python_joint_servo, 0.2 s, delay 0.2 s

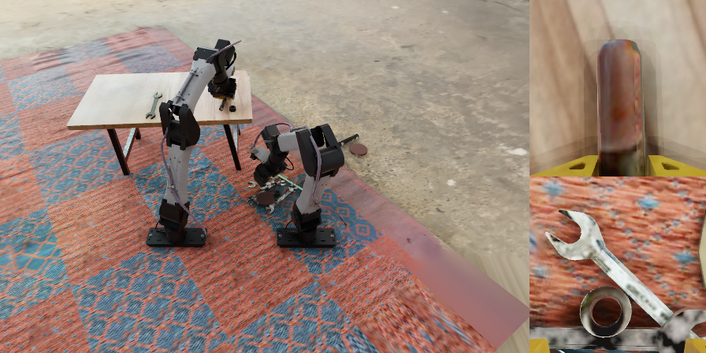R joints 24 78 41 -31 -7 -19, 251 -83 62, 28 27 -92, 71 -71 1, 56. L joints -21 116 137 -81 -7 -12, 436 68 303, 51 -6 -86, -13 -99 -1, 18. Camera -741 -84 990, 73 0 -68, 0 -100 0
right.servo_j([0.422, 1.368, 0.711, -0.544, -0.123, -0.339])
right.gripper.move(0.056)
left.servo_j([-0.373, 2.021, 2.396, -1.421, -0.124, -0.209])
left.gripper.move(0.018)

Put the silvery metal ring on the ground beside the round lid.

right.servo_j([0.439, 1.498, 0.654, -0.388, -0.153, -0.380])
left.gripper.move(0.013)
